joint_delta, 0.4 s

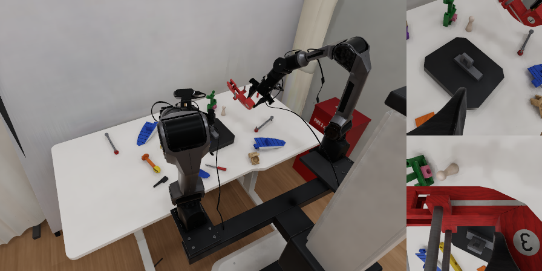R joints 13 94 -54 23 31 70, 349 -178 178, 33 30 -89, -89 -22 -40, 42. L joints -10 69 -30 -81 37 92, 265 133 264, 48 -68 -55, -70 -68 23, 100. Camera -392 449 840, 66 -33 -68, -45 -89 0

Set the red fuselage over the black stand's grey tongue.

R586627405715595519489 L500500501499500500500
